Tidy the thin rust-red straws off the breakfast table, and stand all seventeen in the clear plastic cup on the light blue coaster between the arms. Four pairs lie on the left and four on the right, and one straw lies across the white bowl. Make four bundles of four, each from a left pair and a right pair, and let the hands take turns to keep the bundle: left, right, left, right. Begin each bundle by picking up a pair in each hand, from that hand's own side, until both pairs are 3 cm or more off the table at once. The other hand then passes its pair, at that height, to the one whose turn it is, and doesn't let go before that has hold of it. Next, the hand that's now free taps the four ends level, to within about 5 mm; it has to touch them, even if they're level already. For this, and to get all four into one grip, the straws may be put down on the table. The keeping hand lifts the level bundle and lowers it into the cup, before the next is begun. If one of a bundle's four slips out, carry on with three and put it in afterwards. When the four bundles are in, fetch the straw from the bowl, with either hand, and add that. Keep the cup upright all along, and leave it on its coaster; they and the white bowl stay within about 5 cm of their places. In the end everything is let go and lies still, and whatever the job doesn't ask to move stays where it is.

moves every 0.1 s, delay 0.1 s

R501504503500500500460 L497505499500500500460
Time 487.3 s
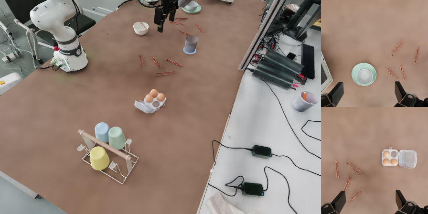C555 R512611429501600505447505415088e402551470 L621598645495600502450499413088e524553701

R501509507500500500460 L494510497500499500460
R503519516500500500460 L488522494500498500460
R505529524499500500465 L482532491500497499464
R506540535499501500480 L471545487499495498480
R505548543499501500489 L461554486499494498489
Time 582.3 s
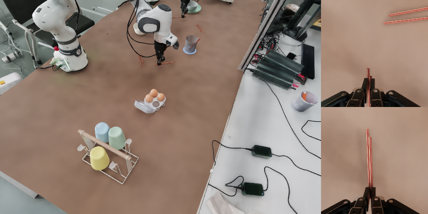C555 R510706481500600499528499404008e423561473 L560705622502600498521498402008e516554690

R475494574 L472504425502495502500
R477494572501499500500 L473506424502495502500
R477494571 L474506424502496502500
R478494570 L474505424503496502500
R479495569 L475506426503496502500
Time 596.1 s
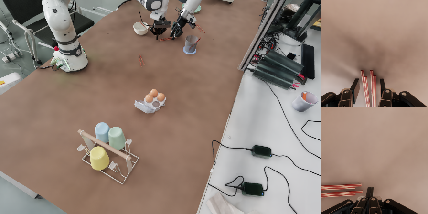C555 R507714558493600497405493469000e432574508 L536717567458590486532500405039e538582664

L501500502
L501500502
hold
hold
hold
R498499500
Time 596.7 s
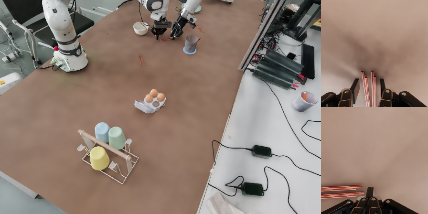C555 R507714558493600497405492468000e432574508 L537717567458590486532500405039e538581664

R498499500
R498499500
R498499501
R499500501501500499500 L499500500500500500477
R499502500 L500500500500500500478
R499503500501500498500 L500500500500500500478
R500504500502500497500 L501498501500500500493
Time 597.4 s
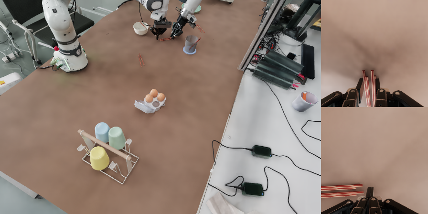C555 R507714558493600497406492468000e432574508 L537716567458590486533500405020e538581665

R500504500502500497500
R500503500 L501498499
R499502500 L501498499
L501498499
L501498499
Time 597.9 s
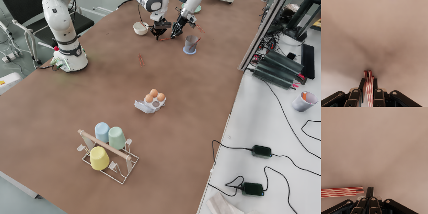C555 R507715558494600498405494468000e432574508 L537716568458590486533500406016e538581665

L501498499
L501498499
R500498499
R500497499
R500497499
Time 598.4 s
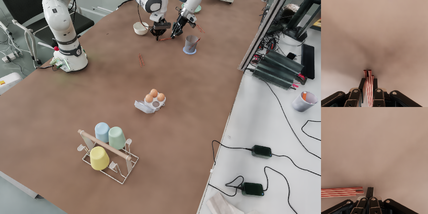C555 R507716558495600499405495468000e432574507 L537716567458590485533500406016e538581665

R499498499
hold
hold
hold
hold
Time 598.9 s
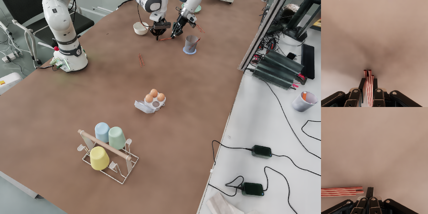C555 R507715558496600499405496468000e432574507 L537716567458590485533500406016e538581665

hold
R501500500 L500501500500500500506
R502501499 L500501500500500500506
R503501499499499500500 L500501500500500500506
R504502499
R503502499 L499502500
R503502499 L499503500
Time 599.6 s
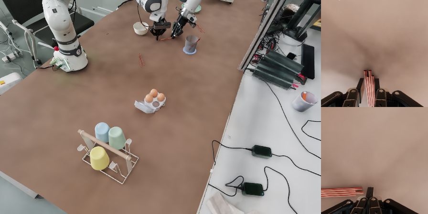C555 R507715558496600499406496467000e432574507 L537716567458590485533500406022e538581665

R503503499 L500503501
R503504499 L500504500
R503505499 L500503500
R503506500 L500503499
R503507500 L500502499
R503507500 L500502499
R503507500 L500502499
R503507500 L500502499
R503507500 L500502498
R503506500 L500502498
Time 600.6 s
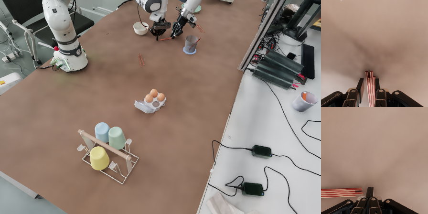C555 R507715557496600499406495467000e432574507 L537716568458590486533500405022e538581665

R504505501 L500502498
R505502501 L500502498
R505501502 L500502499
R504500501 L500502499
R502500501 L500502499
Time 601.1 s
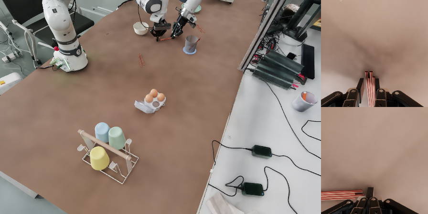C555 R508717557495600498406495467000e433575508 L537716568458590486533500406022e538581665

L500502499
L500502499
hold
hold
R500499500500500500540
R499499500500500500540
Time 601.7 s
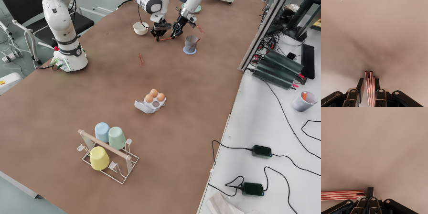C555 R508717557496600498406495467000e433575508 L537716568458590485533500406022e538581665

R499499500500500500540
R498500500500500500535
R499500500500500500523
R499500499500500500510
hold
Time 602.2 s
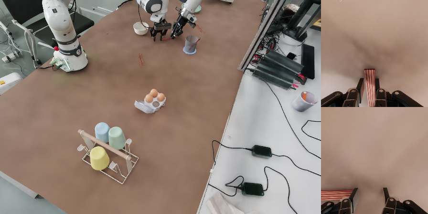C555 R508717558496600498406495467048e433575508 L537716568458590485533500406022e538581665

hold
hold
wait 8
R499498501501500500488 L500502499500500500492
R499498500501500500488 L500502499500500500492
R498493500500500500489 L500502500500500500492
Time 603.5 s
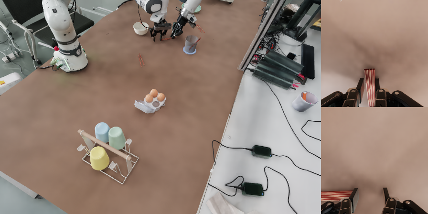C555 R508717557496600498406496467042e433575508 L537716568458590485533500406019e538581665

R495488499 L500502501
R492482493 L499501501
R488476487 L499500502
R483473474 L500493501
R479472463500501501500 L500486501
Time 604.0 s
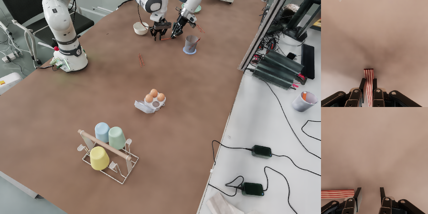C555 R508714557497600498406496466036e431573507 L537716568458590485533500406015e538581665

R475476448501502501500 L502473498501501498500
R472481439501503500500 L504459496501502496500
R470485433502503499500 L509441492501504491500
R469488431502503499500 L512427491502506487500
R468489431502503499500 L518418491504508481500
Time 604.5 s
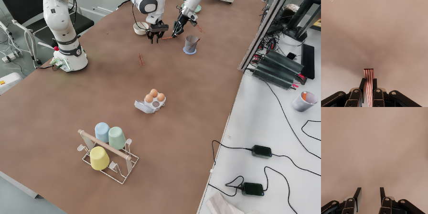C555 R502709537497600497405496468036e424564499 L539710564461591483531495405015e536578665

R469489432502503499500 L523414491505508477500
R470488433502504499500 L528414489506508473500
R470488434502504499500 L531417487506508471500
R472488436502503498500 L535422485506508469500
R473488438502503498500 L538426482505508468500
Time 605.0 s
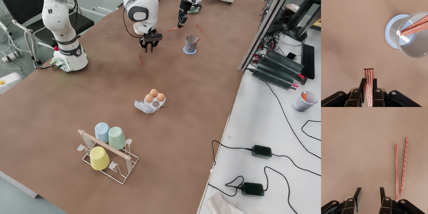C555 R492709510498600498404497470036e416557490 L547683555488598486515488402015e524569668

R476489446502503498500 L542434479505509465500
R479489454502503498500 L545440477504509464500
R484490467502502498500 L547452475504509462500
R488490478 L549462473503509461500
R493491489 L550477471503508461500
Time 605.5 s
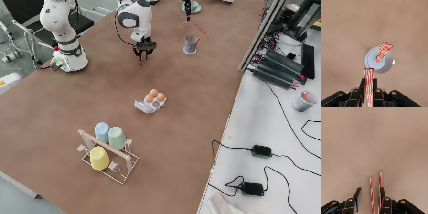C555 R484708490499600499404499472036e409553483 L560664543528595486492488401015e516568665

R497491497 L551488468502508461500
R499492500 L547494468500507465500
R500492501 L543497469499506468500
R500493501 L537493476498504475500
R500493501 L532488482497502480500
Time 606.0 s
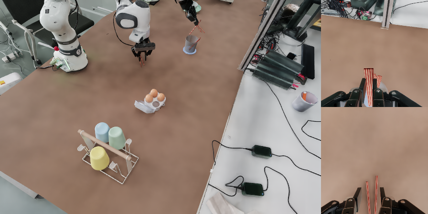C555 R483707488499600499404499473036e408552483 L572666533562576481473498404015e512575656

R499493501 L525481490497500487500
R499495501 L521477495496498491500
R498497500 L518474499496496493500
R499499501 L516474500496496494500
L515476501496496494500
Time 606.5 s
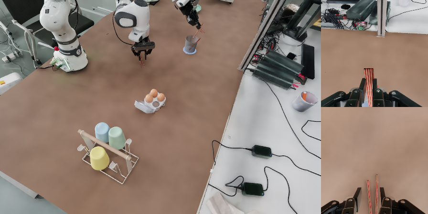C555 R483705488501600500404501473036e406552482 L576668529568570478468501405015e512580653

L514477502497496494500
L512481503498496496500
L507486504499497497500
L503491505500497498500
L500495505
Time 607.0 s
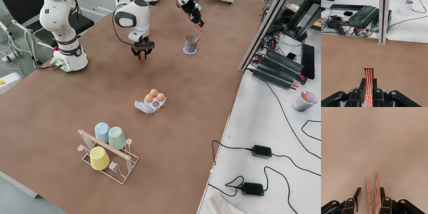C555 R483705489501600500404501473036e405552482 L579663528572566478471499404015e512580653

L499499504
L499501503
L500502502
L500502502
L500502502
L500502502
L500502501
L500501501
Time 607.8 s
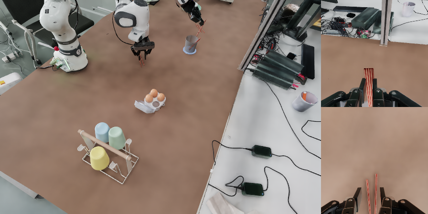C555 R483705489500600500404500473036e406552482 L579662529573565479472500404015e511579653

hold
hold
hold
hold
hold
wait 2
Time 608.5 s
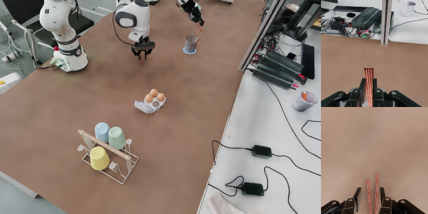C555 R483706489500600500404500473036e406552482 L579662529573565479472500404015e511579653

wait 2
L499504500
L498509500
L495519501
L493527500
L490536499
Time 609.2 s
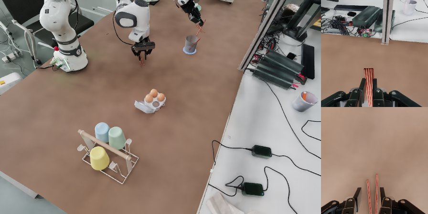C555 R483706489500600500404500473036e406552482 L579664530573566480473501404015e511579653

L488542497
L487545495
L488544494
L490538493
L493533493
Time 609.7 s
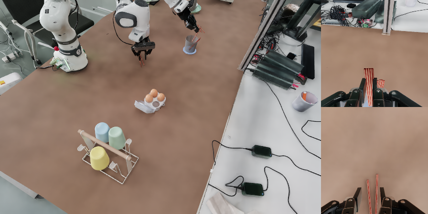C555 R483706489500600500404500473036e406552482 L575678533572567481473501404015e511582651

L495526493
L495522493
L496516492
L497513492
L498509492
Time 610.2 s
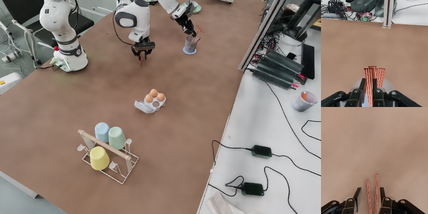C555 R483706489500600500404500473036e406552482 L573687533572567481473501404015e510585648

L499506492
L500505492
L500504492
L499504492
L499505492
L499505492
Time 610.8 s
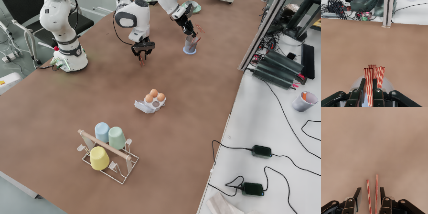C555 R483706489500600500404500473036e406552482 L573687533572566480473501404015e510586648

L500504493
L501501494
L502499495
L502498497
L501499499
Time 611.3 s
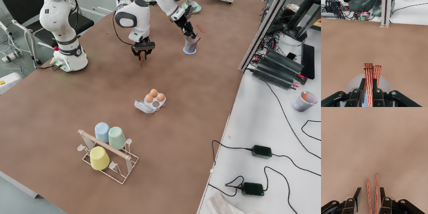C555 R483706489500600500404500473036e406552482 L572689531572566479472500404015e509587647

hold
hold
hold
L500500501500500500521
L500500501500500500521
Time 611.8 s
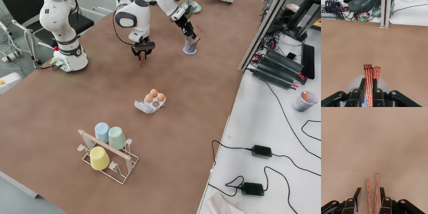C555 R483706489500600500404500473036e406552482 L572688531573565479472500404015e509587647

L499499501500500500521
L499499502500500500510
L496494502
L494489503
L489480506500501501500
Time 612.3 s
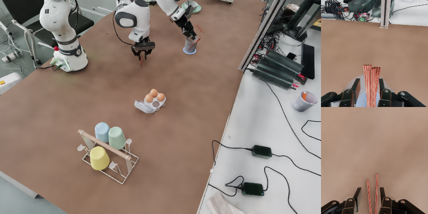C555 R483706489500600500404500473036e406552482 L572688531573565479472500404036e509587647

L486471509
L487468521503504503500
L489470534506506505500
L496479552510511509500
L502487566513515513500
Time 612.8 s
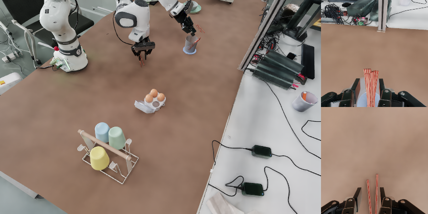C555 R483706489500600500404500473036e406552482 L570680532572566476468500405036e509581651

L510497579515518517500
L514503587517520519500
L514508590517521520500
L512510589516522520500
L509513586516522519500
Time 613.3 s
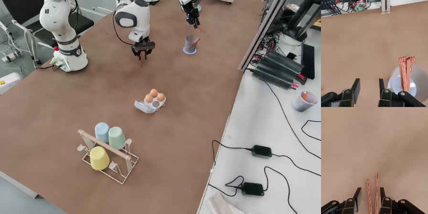C555 R483706489500600500404500473036e406552482 L579681555553581476447510416036e517568666

L508515583515523518500
L507519580514523517500
L507521577513522516500
L507524574513522516500
L507525571513522516500
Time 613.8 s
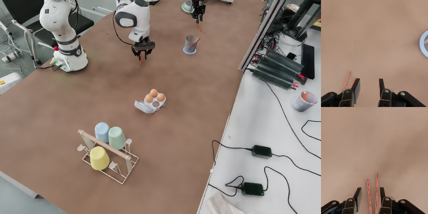C555 R483706489500600500404500473036e406552482 L588690584528594483424511436036e527562680

L507527569513521515500
L507529567513520515500
L504528557512518515500
L502527548510516514500
L498520533507512512500
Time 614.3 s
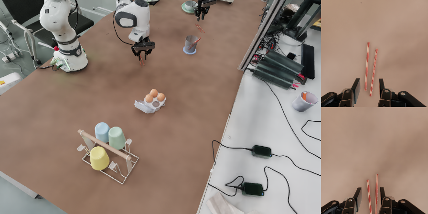C555 R483706489500600500404500473036e406552482 L596701610509599495410506458036e535563688

L496514520505510510500
L494506508503506507500
L492501501501504505500
L491498498500502504500
L491497498500502504500
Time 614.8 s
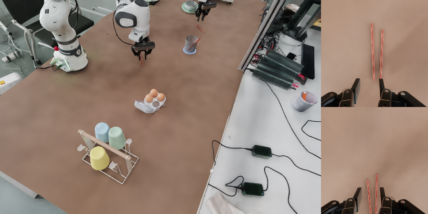C555 R483706489500600500404500473036e406552482 L597707618503600500406503466036e540565689

L491497498500502504500
L491497499500502504500
L493497499500501504500
L496497500
L499498501
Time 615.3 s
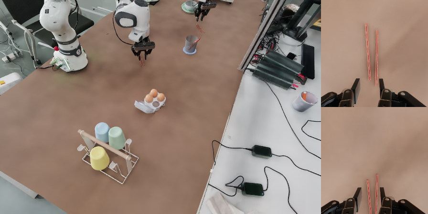C555 R483706489500600500404500473036e406552482 L595707617500600500406500467036e540565689

hold
hold
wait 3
R499503500 L499503501
R499505501 L498507501
R499512503 L497515501
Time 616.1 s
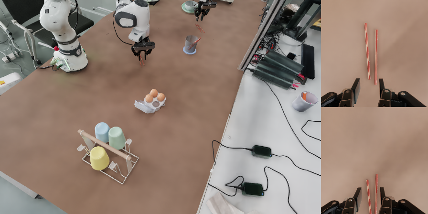C555 R483706489500600500404500473036e406552482 L595706618499600500406499467036e540565690

R500517504 L496522501
R501517504 L497521500
R501521504 L499522499
R503523503 L502520499499500497500
R503523503 L504518499499500496500
